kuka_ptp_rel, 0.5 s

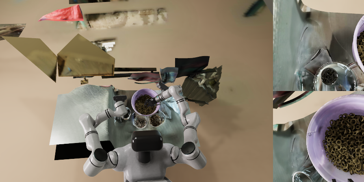R joints 51 104 -87 -54 -113 -89 214, 388 -68 191, -2 56 -83, -32 -79 -52, 27. L joints -55 -96 126 92 128 91 -247, 345 122 165, 17 0 -98, 0 -100 0, 4. Camera 12 29 1360, 40 -1 -92, -6 -100 -1

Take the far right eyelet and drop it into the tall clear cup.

R: PTP_REL {A1 7.59, A2 3.98, A3 -11.77, A4 -8.54, A5 -12.31, A6 -2.01, A7 9.65}
R: GRIP(28.1)
L: PTP_REL {A1 -0.11, A2 -0.06, A3 -0.14, A4 -0.48, A5 -0.30, A6 -0.06, A7 0.48}
L: GRIP(0.0)
